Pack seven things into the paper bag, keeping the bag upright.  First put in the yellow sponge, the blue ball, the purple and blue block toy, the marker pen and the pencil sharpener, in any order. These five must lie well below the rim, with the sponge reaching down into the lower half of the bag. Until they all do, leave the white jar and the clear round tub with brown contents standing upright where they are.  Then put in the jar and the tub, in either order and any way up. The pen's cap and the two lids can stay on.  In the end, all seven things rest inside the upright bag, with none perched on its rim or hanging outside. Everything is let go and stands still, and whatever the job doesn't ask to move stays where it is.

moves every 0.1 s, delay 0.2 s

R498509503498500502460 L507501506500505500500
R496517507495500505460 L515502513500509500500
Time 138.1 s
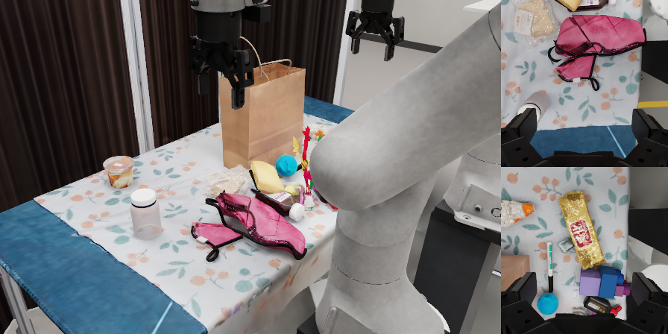C529 R580576531502600500571499430085e663489449 L491572444499600501570502429085e576489359

R492534514491500510460 L529505525500516500500
R489543518488500513460 L537507532500522500500
R486553520486500515466 L545509538500525501500
R484556522485501515474 L546510540500527501500
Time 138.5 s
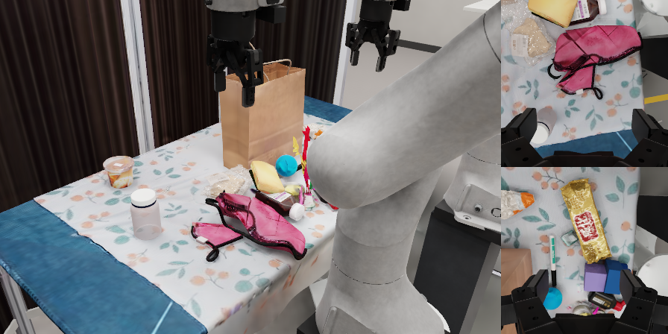C529 R578585534492599491571499429060e659486456 L499574451499600501555501416085e574489358

R483557522486501516483 L547511539500527501500
R482556521486500516492 L546512538500527500500
R481552517487500515500 L547513537501528501500
R481550515489500512500 L549515536501528502500
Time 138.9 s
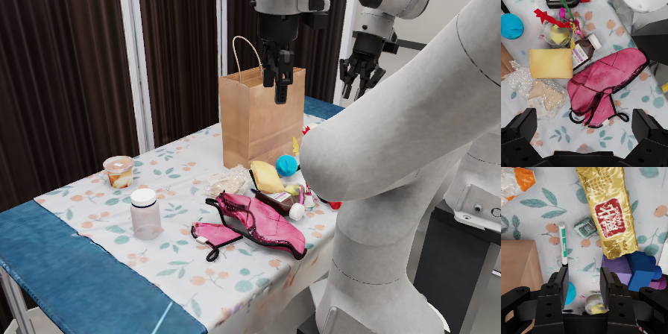C529 R573609542471591471570499429030e642482479 L519578466498600502517502401085e568487359

R483540509492500509500 L549518532501528503500
R486532504494500507500 L548520531501528503500
R490519501497500505500 L547525529502527504500
R493513501498500503500 L547529527503527505500
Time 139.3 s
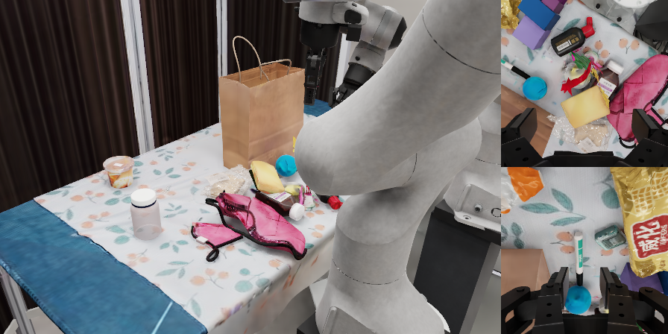C529 R566628547459581458570499429030e618488498 L540584481495600504474503404085e562484366

R496506500 L546538522504524507500
R498501500 L542545518505521508500
L536553512506517509500
L532556508507514508500
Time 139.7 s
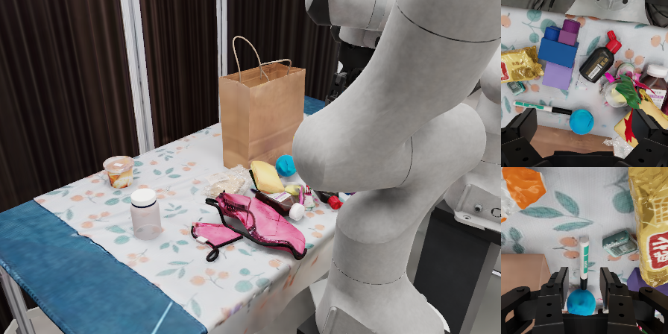C529 R564633547456578456570499429030e612491502 L559598491489599512439503421085e559482379

L522547504506509507500
L515536504505506505500
L508523504504503505500
L508518503503502503500
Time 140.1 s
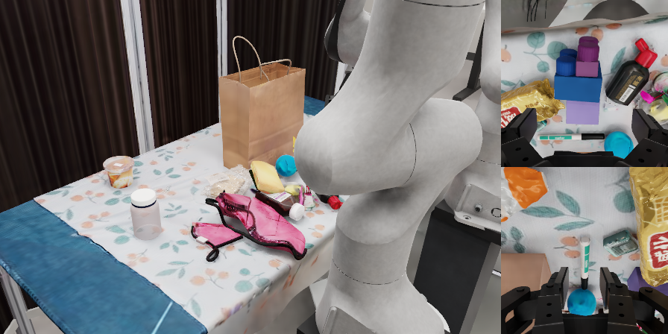C529 R564633547456578456570500429030e612491502 L571618493482596522425501434085e558483396

L506512501502502502500
L504508502
L501503501
L501502501
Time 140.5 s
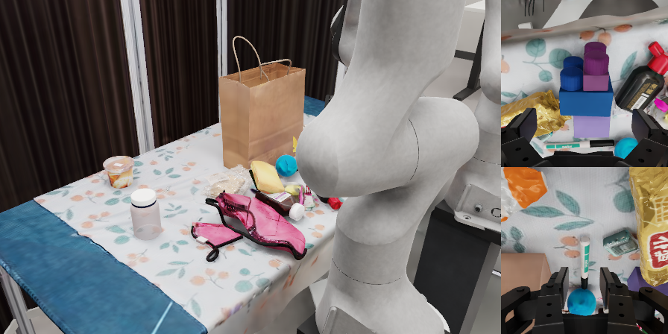C529 R564633547456578456570500429030e612491502 L574625493479594526422500437085e554484405

hold
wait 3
L497511502
L494521504
L492532507
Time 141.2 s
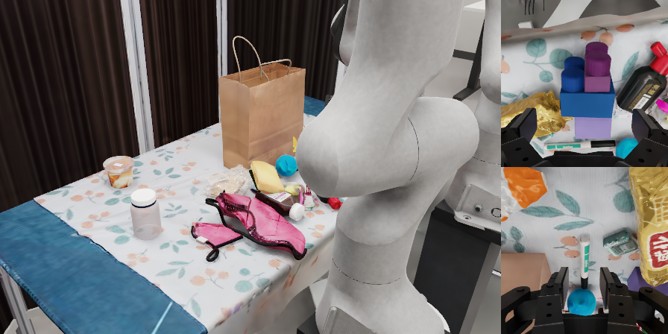C529 R564633547456578456570500429030e612491502 L574626494479594526422500437085e554485407

L491534510
L494527509
L496520507
L498510505
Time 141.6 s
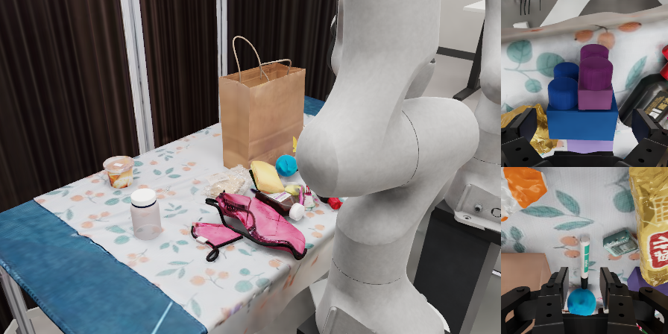C529 R564633547456578456570500429030e612491502 L571638496479594526422500437085e547490421

L498508504
L500504501
L500502501
hold
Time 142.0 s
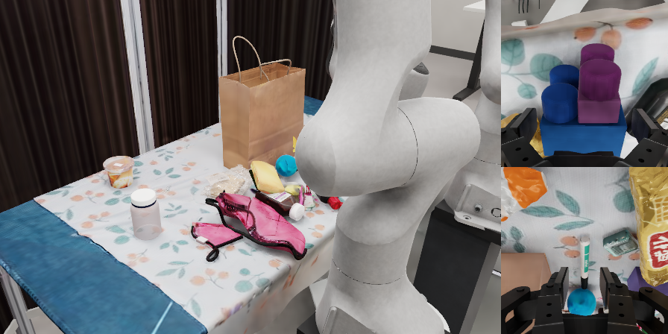C529 R564633547456578456570500429030e612491502 L570643497479594526422500437085e544494427

hold
hold
L500499500500500500460
L500499500500500500460
L500499500500500500460
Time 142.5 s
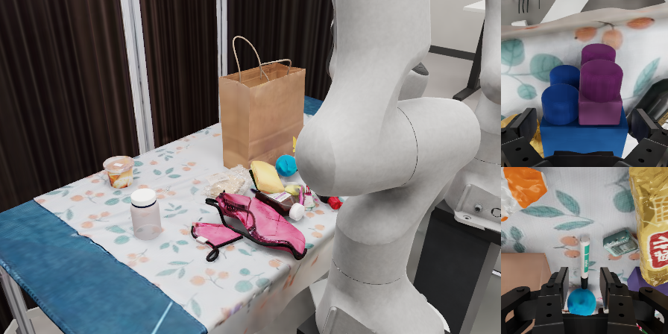C529 R564633547456578456570500429030e612491502 L570643498479594526422500437083e544494427

L500499500500500500460
L500499500500500500460
L500499499500500500460
L499488499500500500460
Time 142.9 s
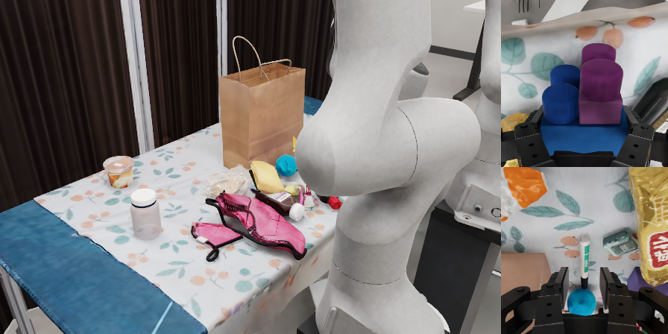C529 R564633547456578456570500429030e612491502 L570643498479594526422500437061e544494427

L499477499500500500460
L498461499
L498454497499499500490
L496454497498497498490
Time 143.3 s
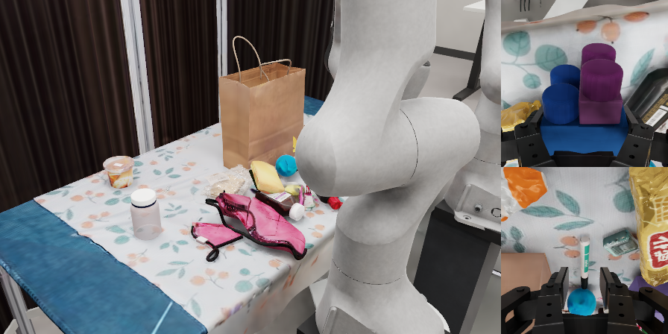C529 R564633547456578456570500429030e612491502 L570637498479594527422500437060e547490420

L495458498497495496490
L493459498497494495490
L491454498496494495490
L487443496496492494490
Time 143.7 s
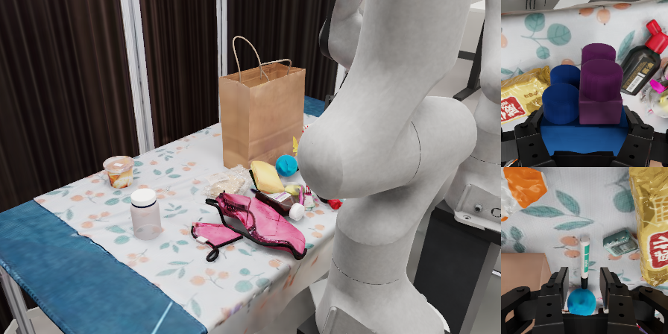C529 R564633547456578456570500429030e612491502 L568620498480595525425502433060e555484403

L483437494496489493490
L470439490497487491490
L462446486498486490490
L451462480500486488490
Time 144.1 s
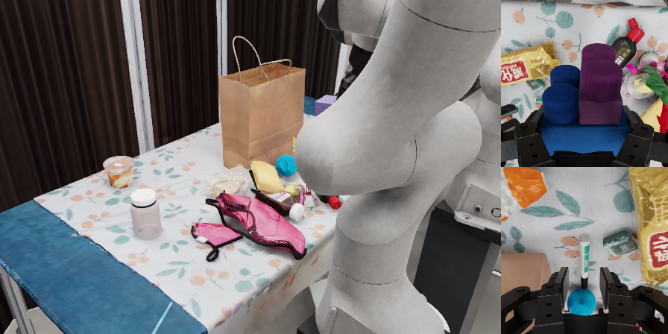C529 R564633547456578456570500429030e612491502 L561594497487598518438506422060e562482379

L446470478502486488490
L441483477503485487490
L439489478504485485490
L438498482504485483490
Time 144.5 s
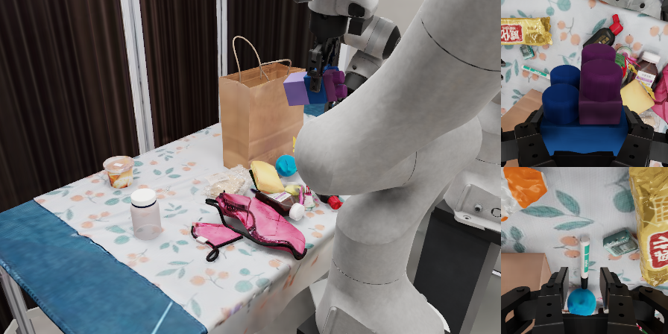C529 R564633547456578456570500429030e612491502 L540577489500598518459517410060e562484365

L438502486504484481490
L440508494504485478490
L441511502504486476490
L443518510503486473490
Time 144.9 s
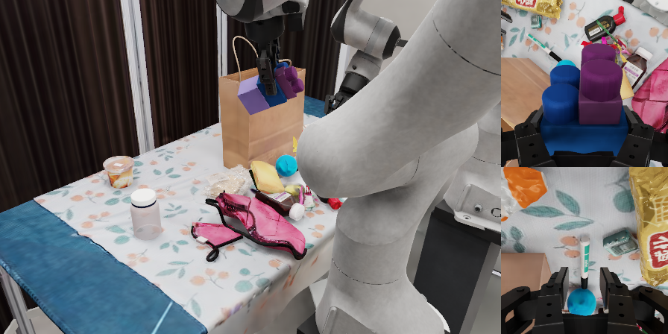C529 R564633547456578456570500429030e612491502 L514576481520594528489530405060e557484365

L447521514503487472490
L452527521502489471490
L454531524502490471490
L459538528501493472490
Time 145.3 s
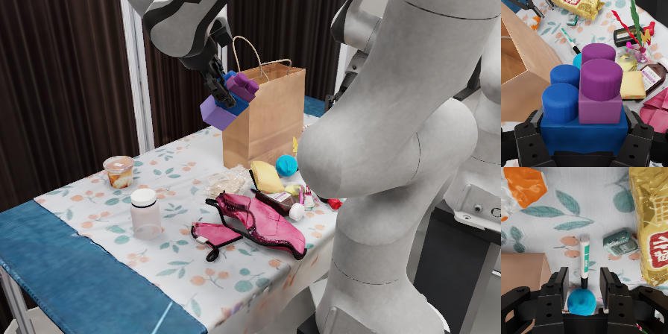C529 R564633547456578456570500429030e612491502 L491584484548578540523533408060e540483386

L461543528500494474490
L467549528500495476490
L470552528500496478490
L477550525499497482490
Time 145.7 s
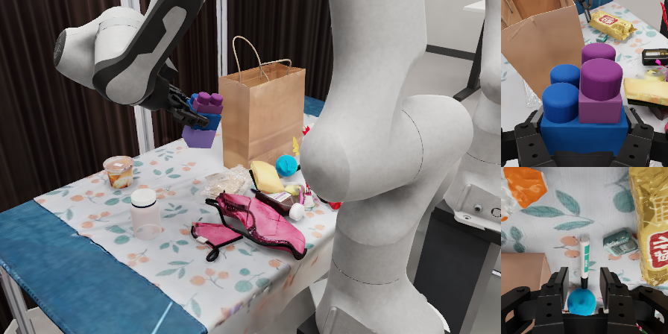C529 R564633547456578456570500429030e612491502 L475601494569554548545520413060e518497418

L480547524499498485490
L487537516499499491490
L492532509500500494490
L497521503
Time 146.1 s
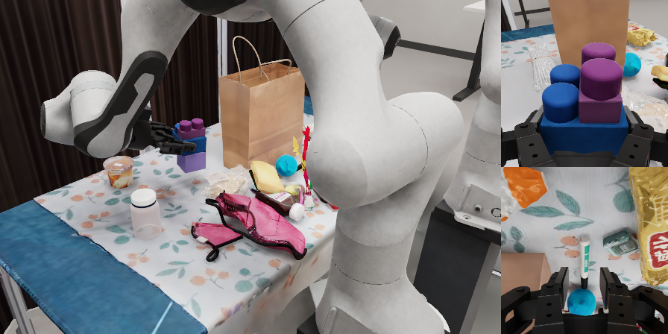C529 R564633547456578456570500429030e612491502 L466623504577537551553508415060e499521432

L499515502
L500510500
L500508500
L500504500
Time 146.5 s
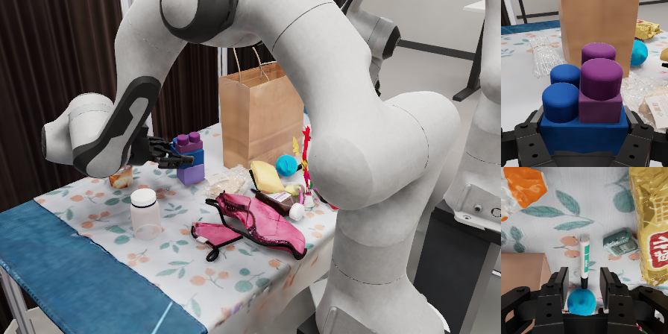C529 R564633547456578456570500429030e612491502 L464631505578535551553506415060e495530434

L499502500
hold
hold
hold
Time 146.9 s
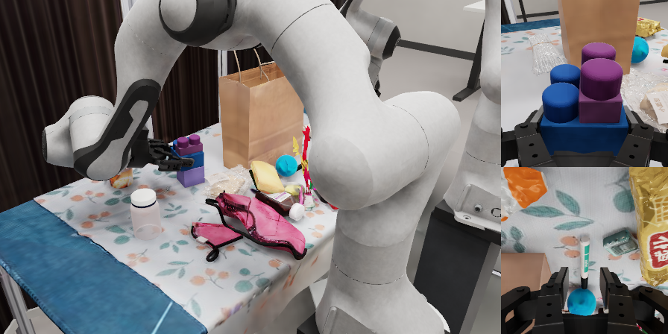C529 R564633547456578456570500429030e612491502 L464633505578535551553506415060e494531434

hold
hold
hold
hold
hold
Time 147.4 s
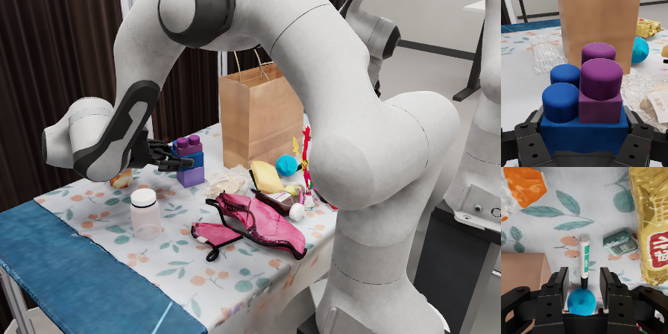C529 R564633547456578456570500429030e612491502 L464633505579534552553506415060e494532434

hold
L500500499500500500523
L501500500500500500523
L501498500496500506523
L501497500492500511517
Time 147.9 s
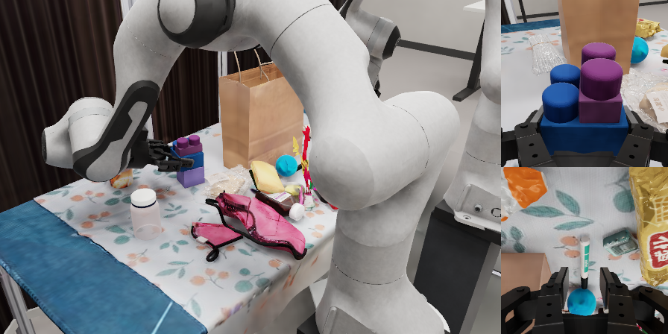C529 R564633547456578456570500429030e612491502 L464633505579534551553505415060e494532434

L502492500485499522508
L503491500481499528500
L505491499478499533500
L506491499477499534500
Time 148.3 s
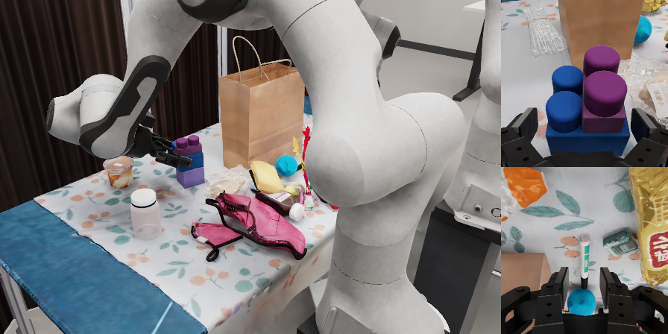C529 R564633547456578456570500429030e612491502 L463632505568558544552504415083e503521435

L503496497478498534500
L504495498479498532500
L502497496482499526500
L500497497485499522500
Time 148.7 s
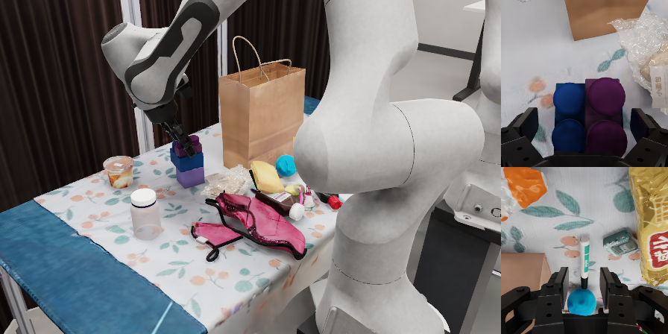C529 R564633547456578456570500429030e612491502 L464628506530593520552501415082e526505436

L499497496490499514500
L499498496494499510500
L499499497497499504500
L498500498
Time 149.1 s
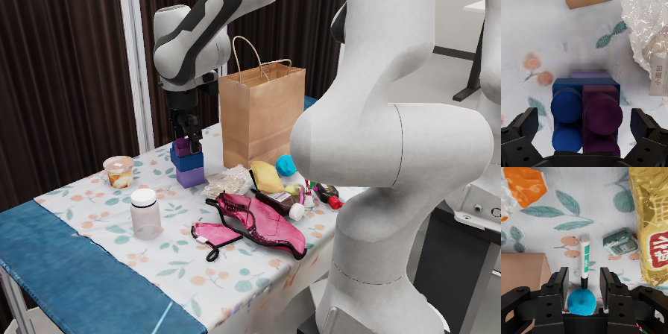C529 R564633547456578456570500429030e612491502 L465627506503600501553500415082e538503438

hold
hold
hold
hold
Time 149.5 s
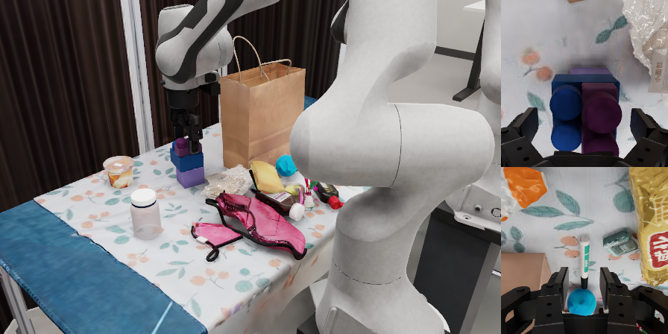C529 R564633547456578456570500429030e612491502 L465627506500600500553499415082e540503438

L500499499500500500460
L500499499500500501460
L501499500500500500460
L501500500500500500460
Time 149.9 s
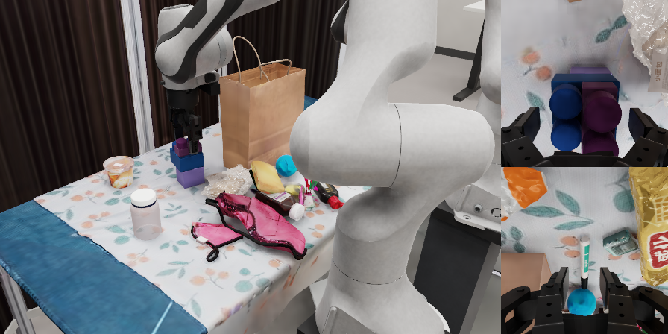C529 R564633547456578456570500429030e612491502 L465627506500600499553499415080e540503438

L500499499501500500460
L500499499501500500460
L500488500500500500460
L500476501500500500460
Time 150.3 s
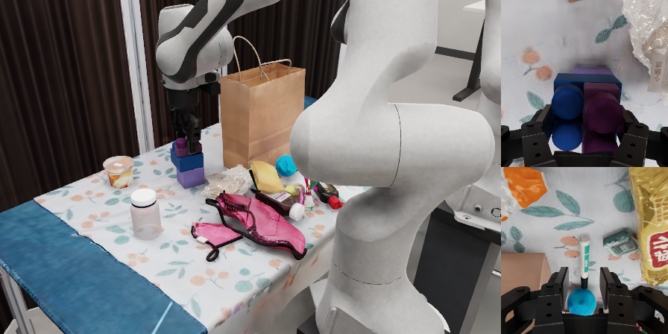C529 R564633547456578456570500429030e612491502 L465627506500600499553500415053e540503438

L504454501498506502460
L509442501495512503490
L516434503492518505490
L516434504490521505490
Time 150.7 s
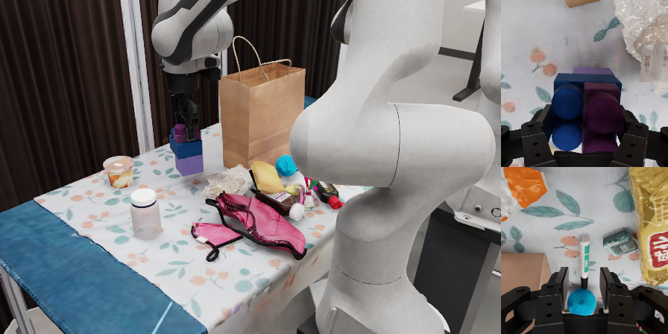C529 R564633547456578456570500429030e612491502 L465614506498600498547499412053e541498432

L518436504489523505490
L519437504489523504490
L522439507489524503490
L525441510488525502490
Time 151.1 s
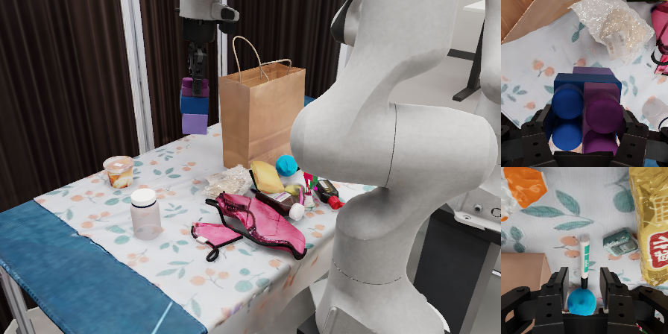C529 R564633547456578456570500429030e612491502 L473587508489599487517489402053e544491421

L530445515489526500490
L534449519490526498490
L541462527493525496490
L546472533495524495490
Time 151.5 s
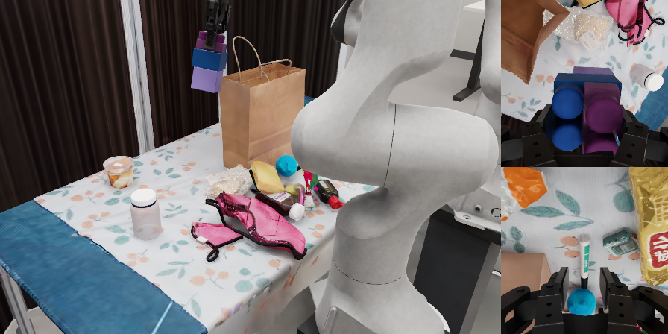C529 R564633547456578456570500429030e612491502 L483565512482596478484475405053e546489419

L551489537498522493490
L549497536500521493490
L538503531502516494490
L530505526502512495490
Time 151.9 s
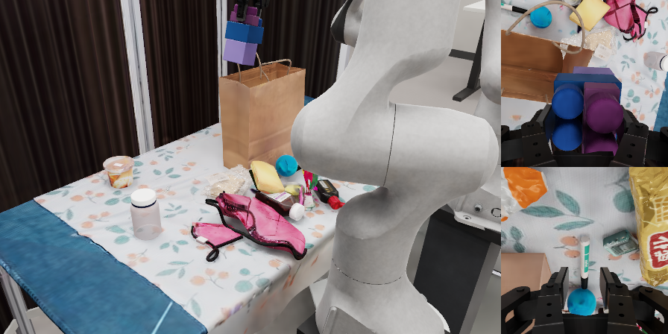C529 R564633547456578456570500429030e612491502 L506553527481596479445472421053e550493426

L518504518502508496490
L512503512502505498490
L504501505
hold
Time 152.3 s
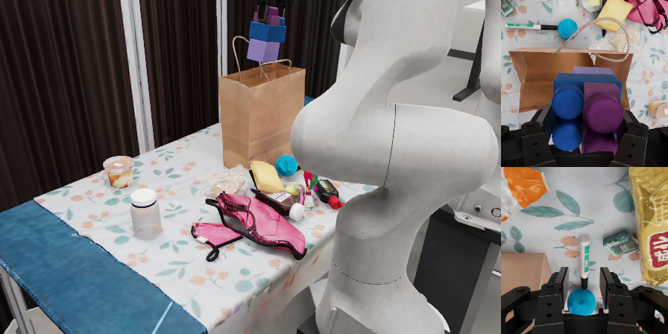C529 R564633547456578456570500429030e612491502 L517555537485598485431478431053e552496430

hold
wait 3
R496508495 L498511499
R491515490 L496522498
R485525485 L494537496
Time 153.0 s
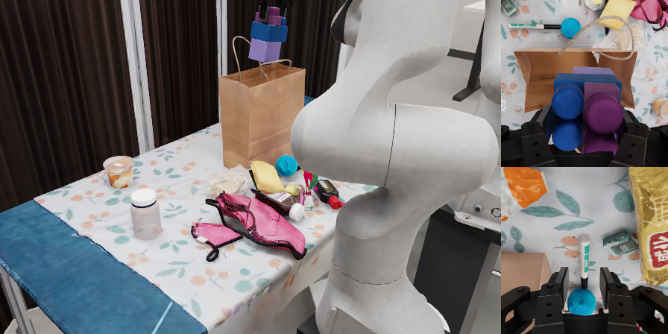C529 R564633546456578456570500429030e611492502 L518555538485598486430479431053e552496430

R482529484 L493542494
R485524488 L493544492
R489518492 L493543492
R493510496 L494542493
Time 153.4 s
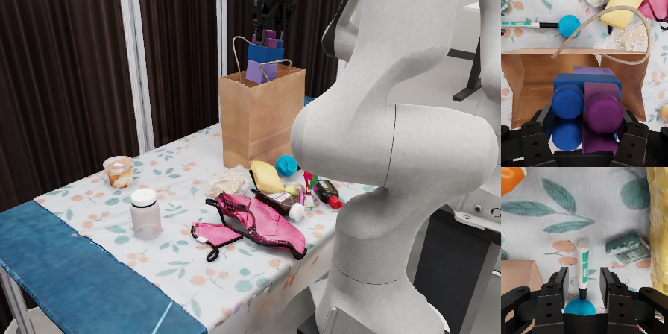C529 R559641541456578456570499429030e606495504 L516568536485598485430479432053e552495429

R494508497 L494542494
R496507497 L493543494
R497506498 L492544495
R498503500 L492544495
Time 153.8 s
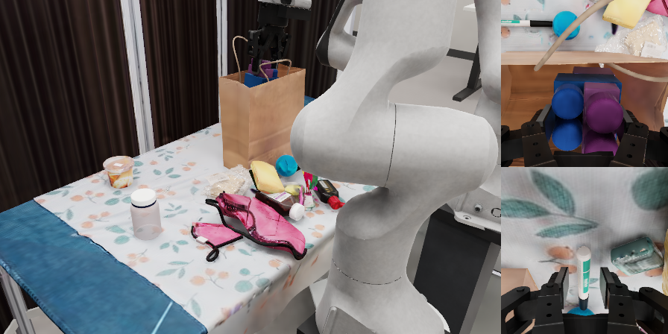C529 R555647538456578456570500429030e602498505 L513588532485598485430479432053e551495429

L493543495
L493543495
L493544495
L495537495
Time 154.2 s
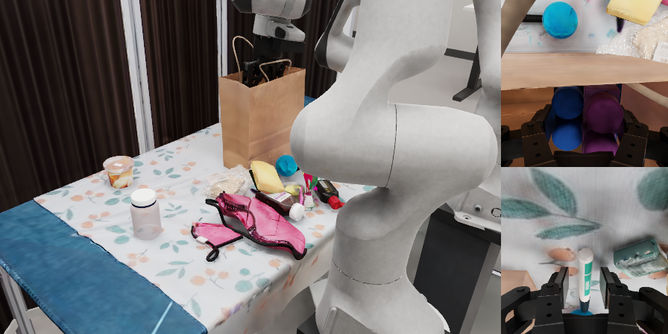C529 R555648537456578456570500429030e601498506 L510607530485598485430479431053e551498433

L497530495
L498518498
L497513500
L497506501
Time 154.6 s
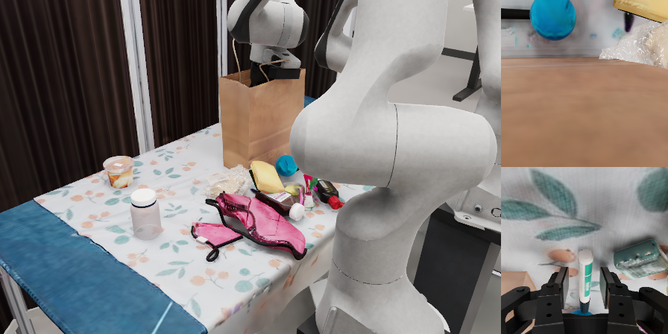C529 R555648538456578456570500429030e601498506 L509621527485598485430479431053e550501437

L499502501
hold
hold
hold
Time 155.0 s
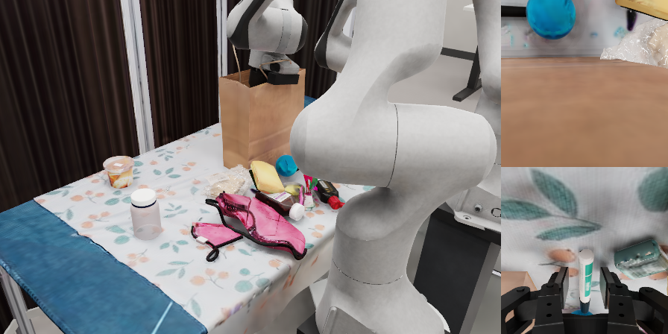C529 R555648538456578456570500429030e601498506 L508624527485598486430479431053e550502438

hold
R500500500500500501470 L499500500499500499523
R500500500500500501470 L500500500499500499523
R501500500500500500473 L504499505503500497523
R500499499500500500482 L509500509506500495517
R500499499500500500488 L511499510508500492509
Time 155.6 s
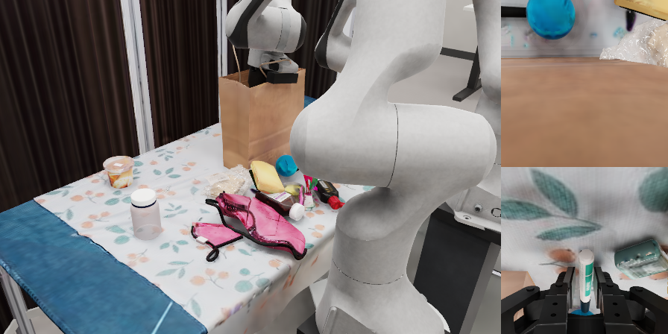C529 R555648538455578456570500429015e601498506 L508623527486598486430480431063e549502438

R500499499500500500488 L511498509508500491500
R501499500500500500488 L512498510508500490500
L513499510508500491500
R504489500 L510500509507500493500
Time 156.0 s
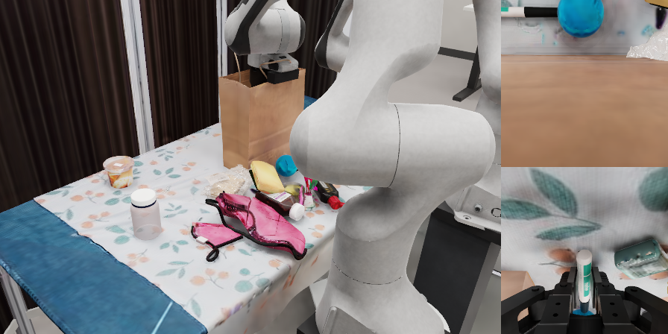C529 R554648537455578456570500429012e601498506 L512623532497600497429495430076e547501437

R507480501 L508499506506500494500
R510460501503498500490 L503488502503500497500
R512449500505495500490 L498478500
R508442497513488501490 L496460497
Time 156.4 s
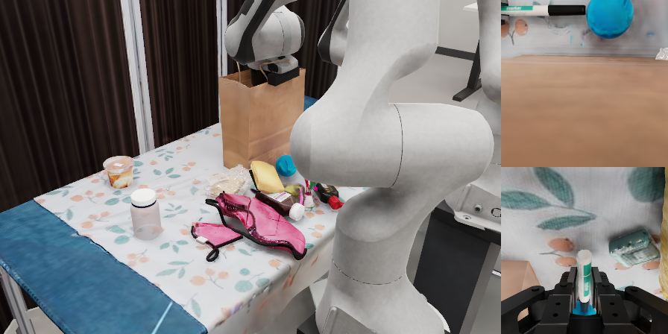C529 R556642538455578456571501429012e606494502 L516622536506600506429508430076e545499435

R505443496519481501490 L496451496
R500447495522478500490 L496445494
R498450496522477499490 L496446494
R496454498522475497490 L496446495
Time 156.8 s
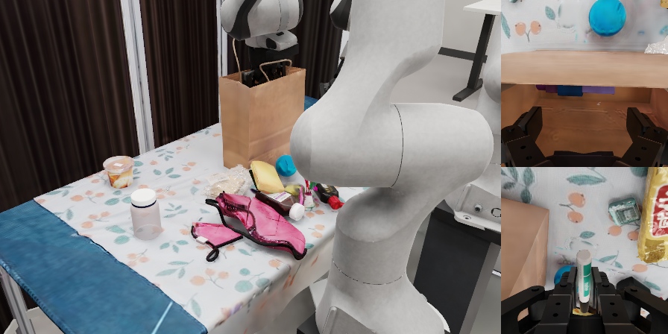C529 R558618538462585465584517448012e628484488 L515605535506600507429509430076e545494428

R494455497521474495490 L496445495
R491456498519473494490 L487456483499487496500
R489457500518473493490 L479469470500474492500
R485460502517472491490 L475489462501468490500
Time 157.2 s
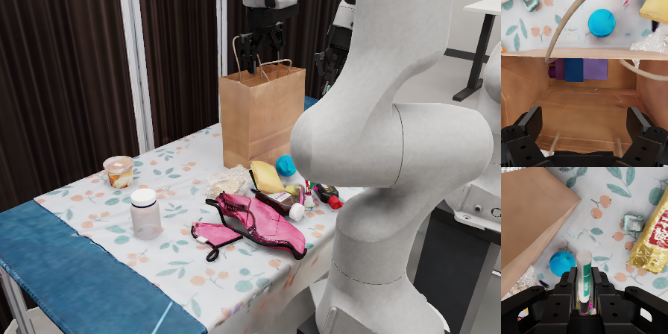C529 R555598536475595483597524492012e645482475 L513582533507600507432510427076e544489418

R481461502516471489490 L481497462500467489500
R477464503515471488490 L487504466499467488500
R473466506514471487490 L485506467498467488500
R469471506512471486490 L487509466497467487500
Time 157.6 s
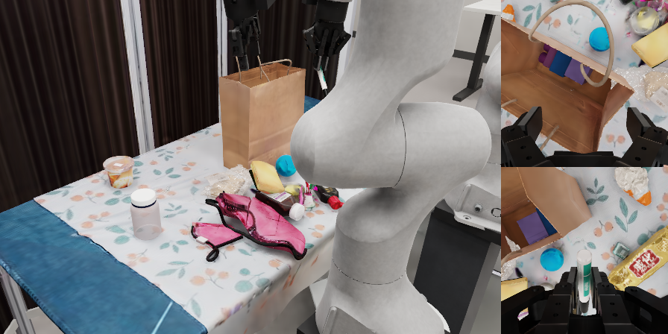C529 R548581536491600501592508539012e647482471 L504577519517598512475517405076e542485406

R466472506511472484490 L490511466495467486500
R462475505510472484490 L491516469494468486500
R459478504510472483490 L492518471492469486500
R456486501508474485490 L496521474491471486500
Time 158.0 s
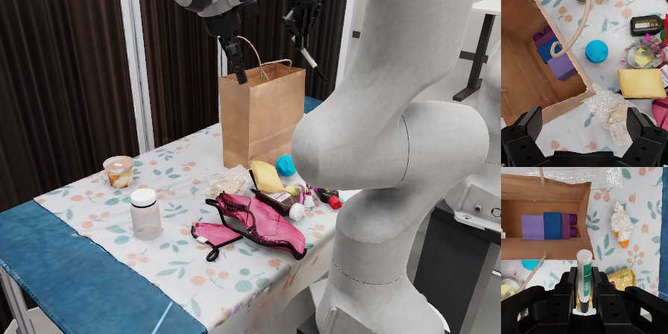C529 R537570538505598517570485570012e638481473 L499580507528594518522512403076e541483398

R456490499507476486490 L498521477491473486500
R462498496505482490490 L499522480491475487500
R467501495505487492490 L499524481490476487500
R478503496503491495490 L500526482489477487500
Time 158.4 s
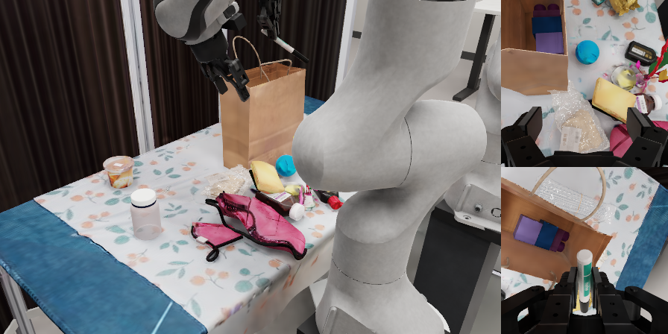C529 R517563537516592535528462588012e620484479 L496590494539590521566489425076e539483396

R485503497501495497490 L501527483489478487500
R495501500 L502528484488478487500
L503529484487478487500
L504531485486480487500
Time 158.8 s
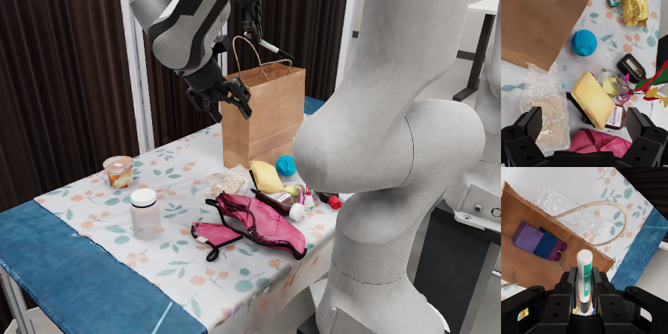C529 R508564535516590541515457589012e613486480 L496601486549585522582464456076e536484400

L506532486486480487500
L507531490489484489500
L508527493491487492500
L507519497494492495500
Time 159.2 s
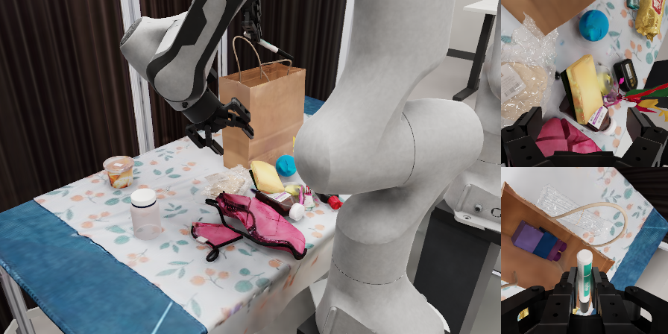C529 R508564535517590540515457589012e612486480 L498614480558579522582443491076e533487408

L506513499496495497500
L503505500498498498500
L501502499
hold
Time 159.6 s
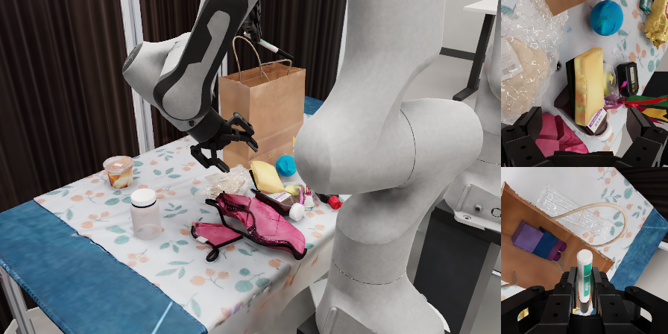C529 R508564535517590540515457589012e612486480 L501621478561577522578437505076e531489413

hold
hold
hold
R499510502 L506507503500499500480
R497520504 L512514507499499500480
